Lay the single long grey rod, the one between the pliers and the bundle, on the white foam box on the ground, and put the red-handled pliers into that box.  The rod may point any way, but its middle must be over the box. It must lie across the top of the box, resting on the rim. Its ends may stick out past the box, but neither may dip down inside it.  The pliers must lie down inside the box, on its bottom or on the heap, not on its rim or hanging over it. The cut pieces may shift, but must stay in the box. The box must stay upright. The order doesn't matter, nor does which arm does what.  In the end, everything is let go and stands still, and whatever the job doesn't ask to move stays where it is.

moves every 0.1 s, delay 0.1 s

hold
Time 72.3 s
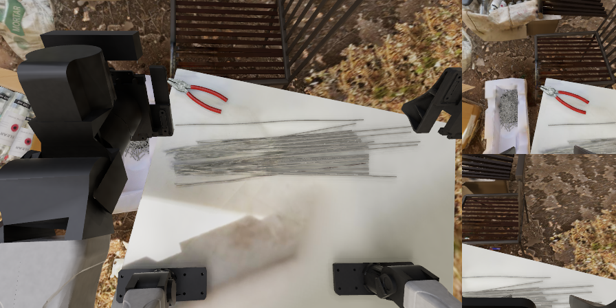C578 R591601293497565576600499504073 L468606291499569572600499502073

L500501502499502502500
L500502504497505504500
L499503506495509507500
L499508508492512509500
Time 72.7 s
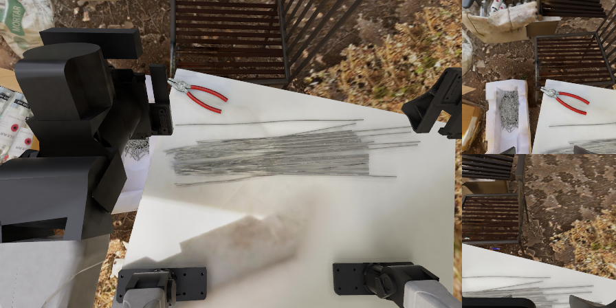C578 R591601293497565576600499504073 L467604293499569573600503499073

L499515507489516512500
L500519506486519513500
L501520507485523515500
L502520509485526516500
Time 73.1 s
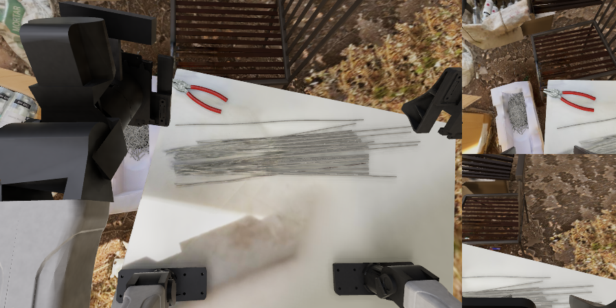C578 R591601293497565576600499504073 L466606298501574567597516481073

L502521511484530517500
L503523512483532517500
L503525513483534517500
L504528512483536516500
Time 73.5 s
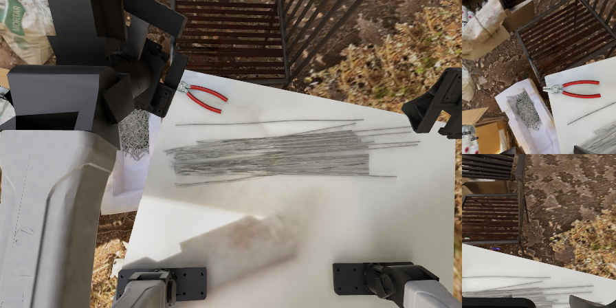C578 R591601293497565576600499504073 L466609304505581558586526456073

L505530513482539516500
L506531514483540515500
L507533515483541514500
L509535513483542512500
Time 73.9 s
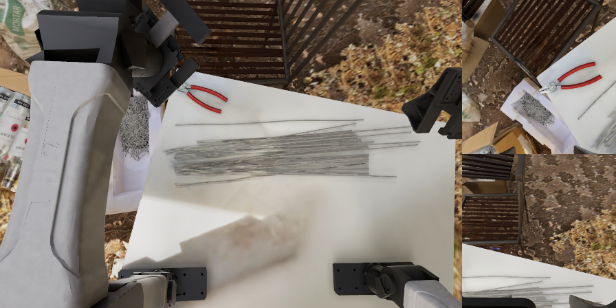C578 R591601293497565576600499504073 L467616312510589545560531426073

L510536513484542510500
L512538511484542508500
L513539509485541507500
L514539508486540505500
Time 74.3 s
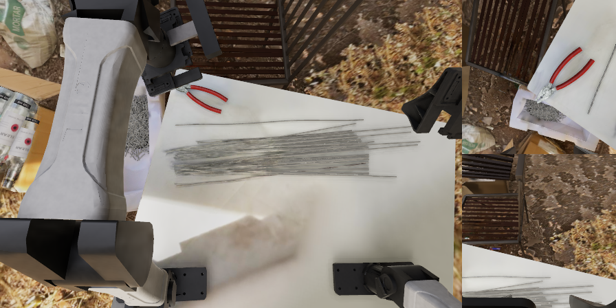C578 R591601293497565576600499504073 L469624319515594530525526407073

L515539506487538504500
L515538505487536502500
L515537503488534501500
L515536501489531500500
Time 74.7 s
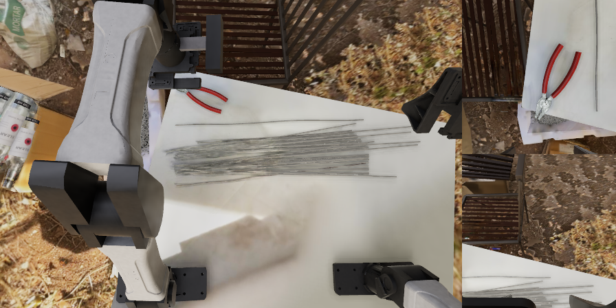C578 R591601293497565576600499504073 L473634325519597515487518402073

L515534497489528499500
L514531496490525499500
L512527496491521498500
L510523494492516498500
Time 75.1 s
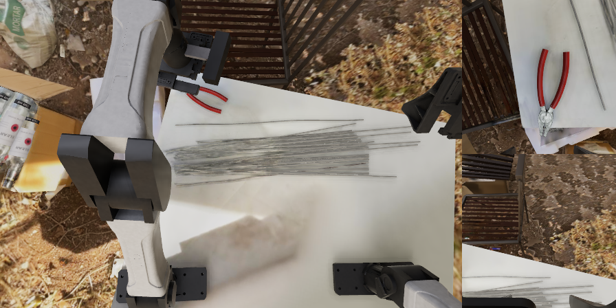C578 R591601293497565576600499504073 L476640327521598506465513407073

L508519493493512498500
L506515492493507498500
L505513492494505499500
L504513492494503499500
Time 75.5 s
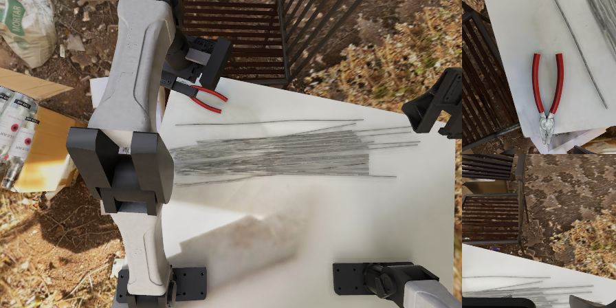C578 R591601293497565576600499504073 L476641327522598503459512410073

L504514492494502499500
L504514492494501499500
L503512493495501499500
L502509495496501499500
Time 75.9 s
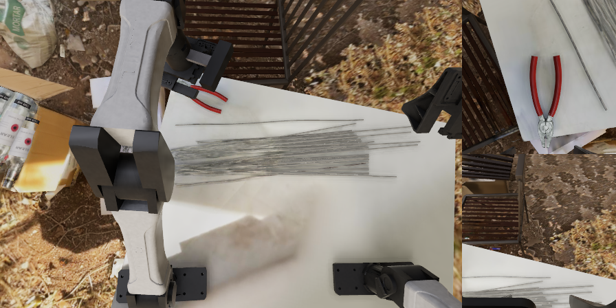C578 R591601293497565576600499504073 L477643326522597500458509410073

L501504497
L500502498
hold
hold
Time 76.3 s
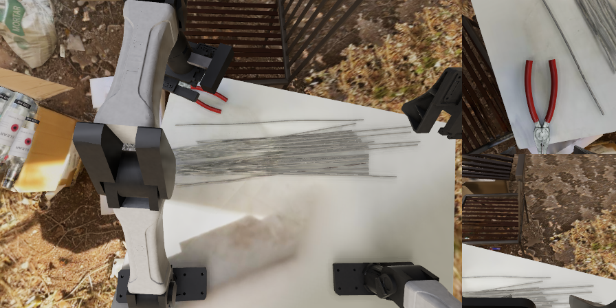C578 R591601293497565576600499504073 L477645325523597497457507410073

hold
L502510501501500500480
L504519501501500500480
L504520501501500500491
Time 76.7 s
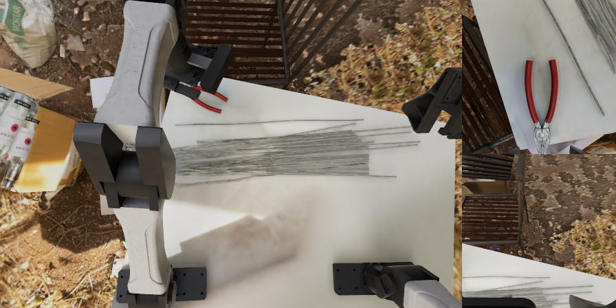C578 R591601293497565576600499504073 L478648324523597496457506410044

L505516504502500499509
L505511508504500499500
L504512507504500499500
L504513504
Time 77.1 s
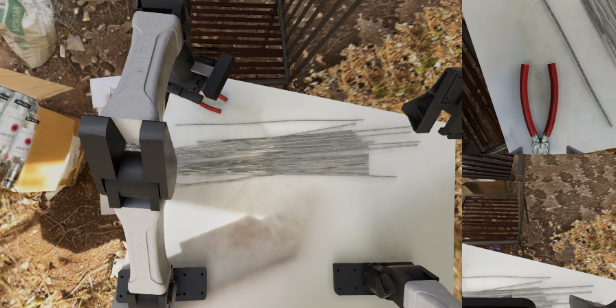C578 R591601293497565576600499504073 L479654324524597495457506410055

L504511503
L504508504
L503507504
L502508503
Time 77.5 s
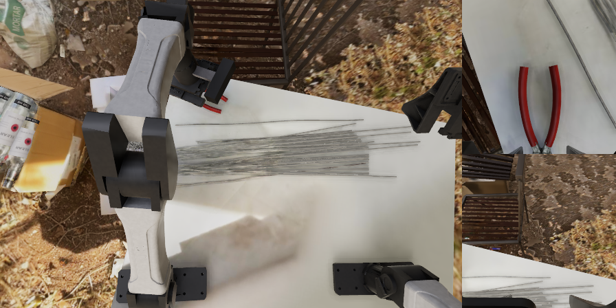C578 R591601293497565576600499504073 L480657325524597496456507410055

L502508503
L502508501
L502506501
L501505500
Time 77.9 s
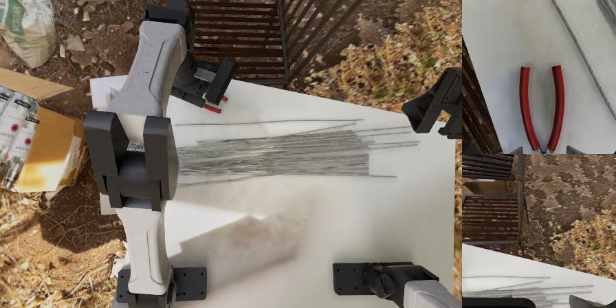C578 R591601293497565576600499504073 L480658325524597497456508411055

L501503500
L501503500
L501503499
L501503499
L500503499
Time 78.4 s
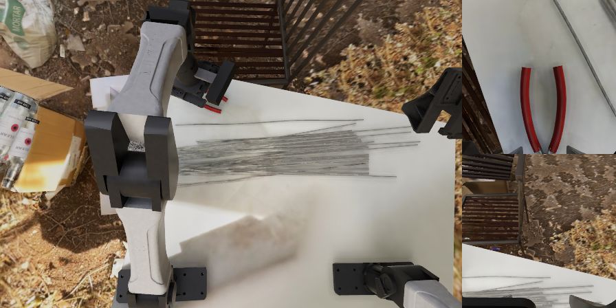C578 R591601293497565576600499504073 L480659325524597497456508411055

hold
hold
hold
hold
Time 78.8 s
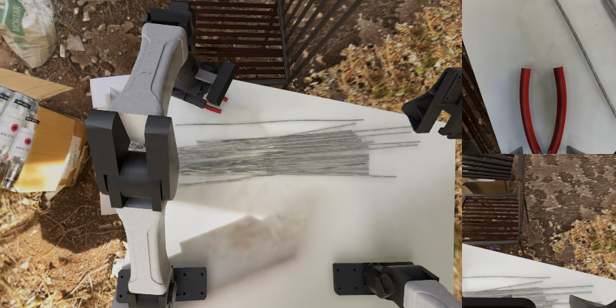C578 R591601293497565576600499504073 L480659325524597498457508410055

hold
L500499500499500500460
L500499500499500500460
L500499500499500500460
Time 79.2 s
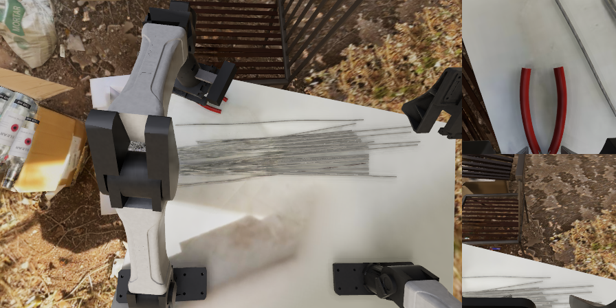C578 R591601293497565576600499504073 L480659326524597498457509410030

L500499499499500500470
L500499499499500500470
L500499499499500500470
L499487496
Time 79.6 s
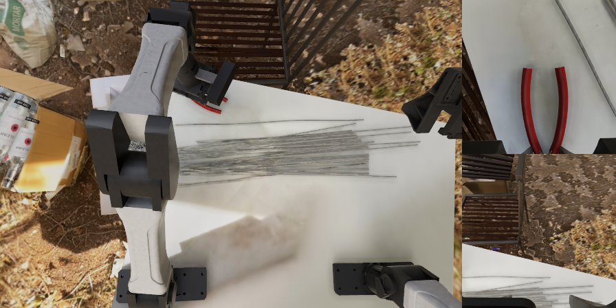C578 R591601293497565576600499504073 L480659325524597497457508410030

L498474492
L488462486501494499490
L477451484503487498490
L467452485506481497490
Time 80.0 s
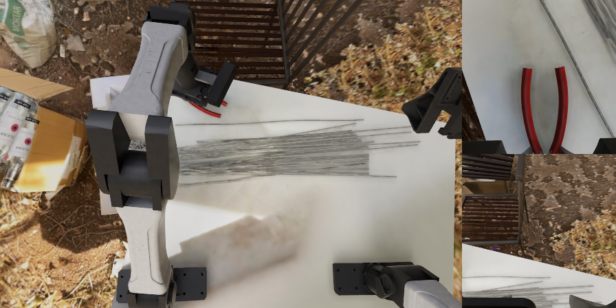C578 R591601293497565576600499504073 L478655320524597493462503408030

L457458486506475497490
L453471488506473497490
L455484491506472496490
L459489492506473496490
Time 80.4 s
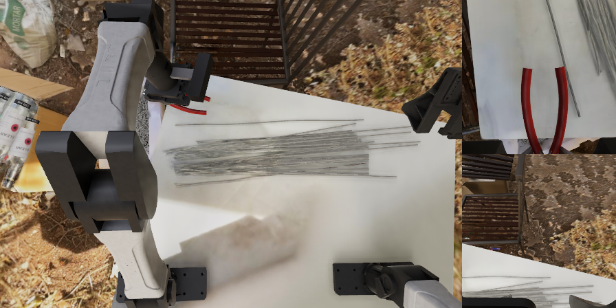C578 R591601293497565576600499504073 L465650314527596498485502401030

L461487494507473496490
L460484497509473497490
L460482498510473497490
L460485498509472497490
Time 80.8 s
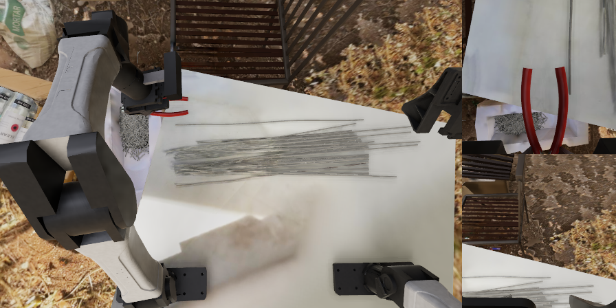C578 R591601293497565576600499504073 L450653308529596505517500401030

L460489497509472498490
L461495496508472498490
L462499495508473498490
L464503497508473498490
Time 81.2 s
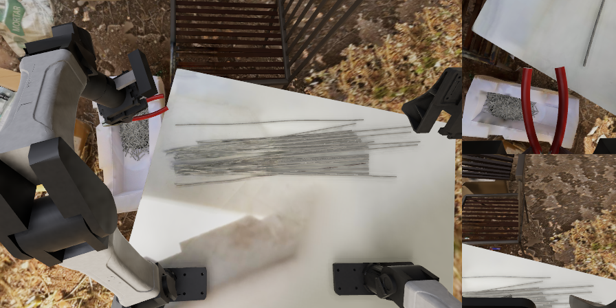C578 R591601293497565576600499504073 L438657303529595512544498410030

L464505499509473499490
L475499504509481500490
L477504505509482500490
L477510505509481500490
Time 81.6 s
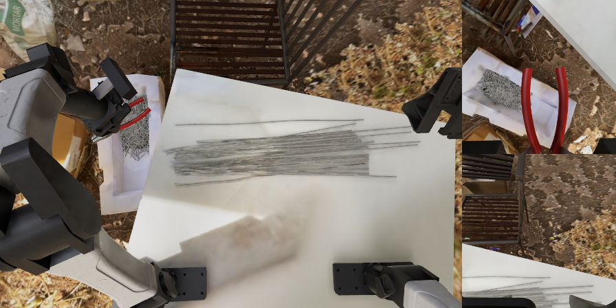C578 R591601293497565576600499504073 L431662300527595518561498421030

L480511504508483500490
L478519501507482500490
L478525502507482500490
L480532502506483500490
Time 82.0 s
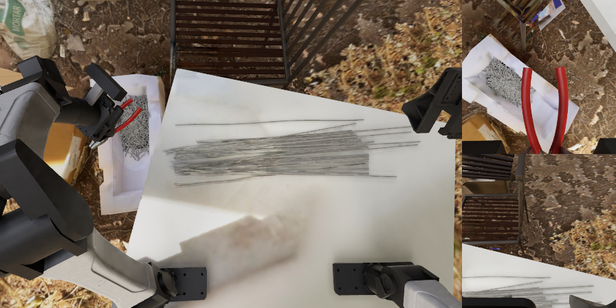C578 R591601293497565576600499504073 L426668298524594525574499433030

L483538501505483499490
L484539502505484500490
L485537504506485500490
L485537505507485501490
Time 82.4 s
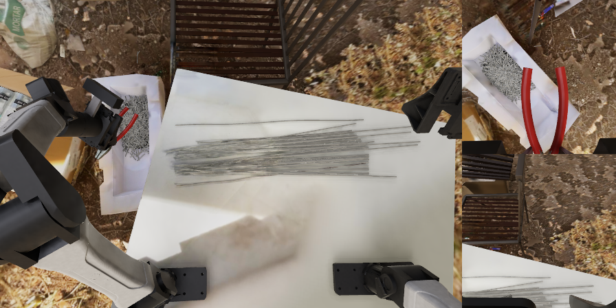C578 R591601293497565576600499504073 L423684294522594527584495447030

L484537506507485502490
L484536505507486502490
L484537505507486502490
L483537505506486502490
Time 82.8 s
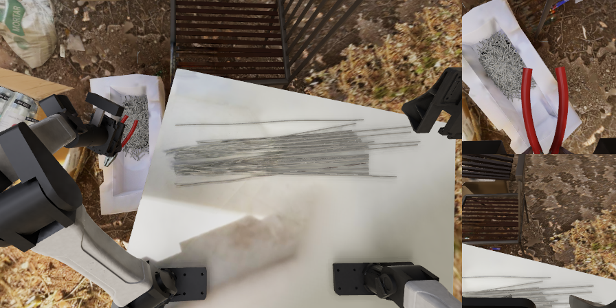C578 R591601293497565576600499504073 L422698292520593529591494458030

L483536505506486502490
L482537504506485502490
L481536505506485503490
L480535505506485503490
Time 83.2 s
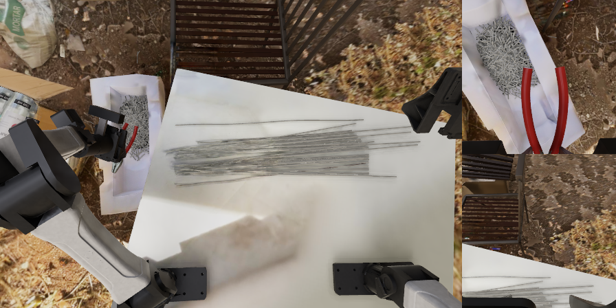C578 R591601293497565576600499504073 L420711290518593531595492469030

L480535506506485504490
L478534508506485504490
L475532511507486505490
L473531512507485506490
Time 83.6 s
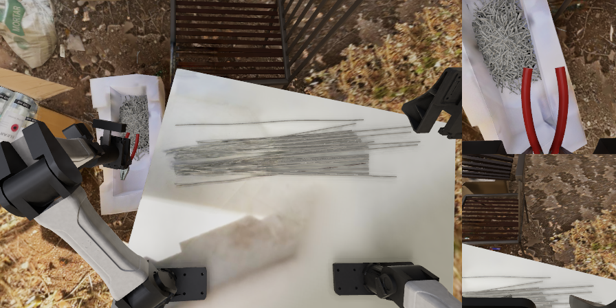C578 R591601293497565576600499504073 L420726287517593532598489482030

L473532511506485506490
L474532510506485505490
L476533509505486505490
L477534508505487505490
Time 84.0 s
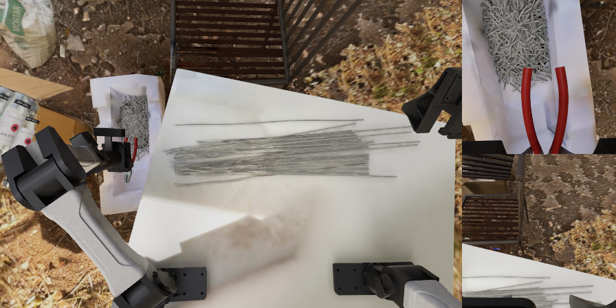C578 R591601293497565576600499504073 L418740286512593534599489495030

L478533508505488505490
L480534509505490505490
L481534509505492505490
L482534510505493505490
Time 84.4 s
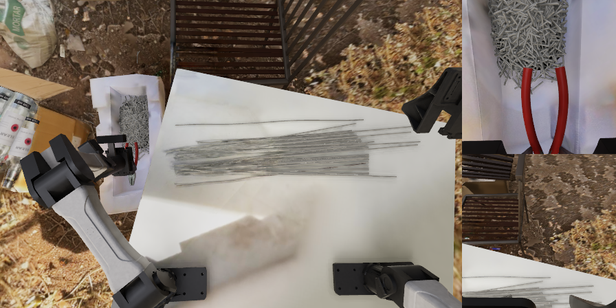C578 R591601293497565576600499504073 L416756285509593535599489505030

L483534511504494505490
L484534511504496505490
L485528511504497505490
L487523509503498504490
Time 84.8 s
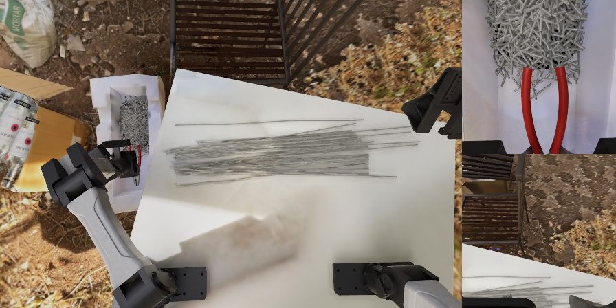C578 R591601293497565576600499504073 L416768285507593537599489508030

L488518508503498504490
L488515508502498504490
L489511508502498504490
L490508507502498503490
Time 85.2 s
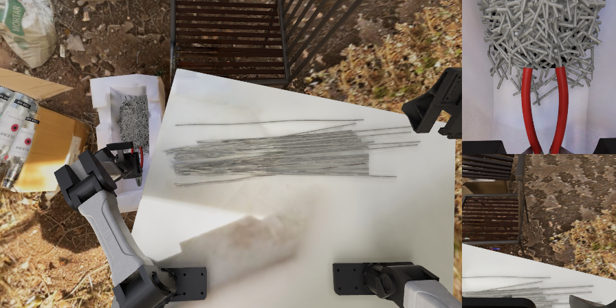C578 R591601293497565576600499504073 L416776286506592538599490509030

L490506507502499503490
L490504508502499503490
L490503508502499503490
L490503508502499503490
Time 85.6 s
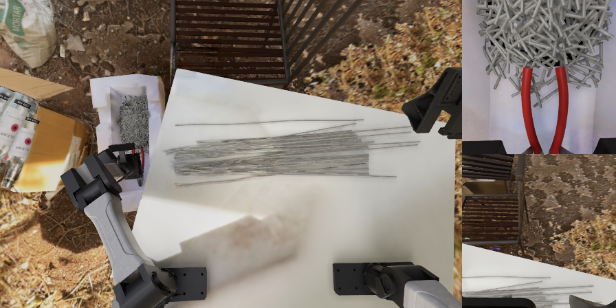C578 R591601293497565576600499504073 L416779285506592538599490509030

L491503508502499503490
L491501507502499503490
L491498507501499503490
L491496507501500503490
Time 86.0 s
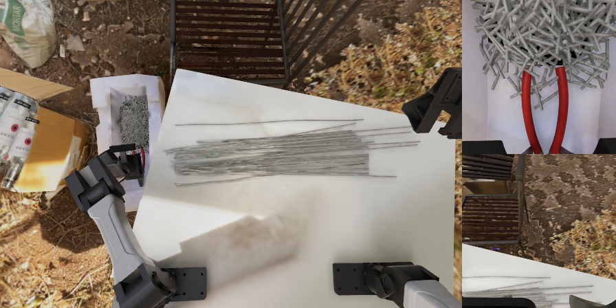C578 R591601293497565576600499504073 L416782285506593537599490509030

L489495509502500504490
L489494510502500504490
L489494510502500504490
L489494509503500504490
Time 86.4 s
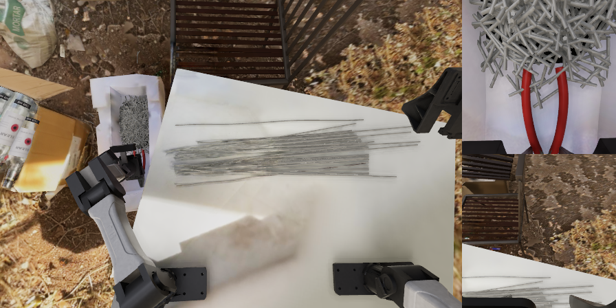C578 R591601293497565576600499504073 L416782285506593537599490509030

L490494509503500503490
L492495508502500503490
L493495507
L494495506
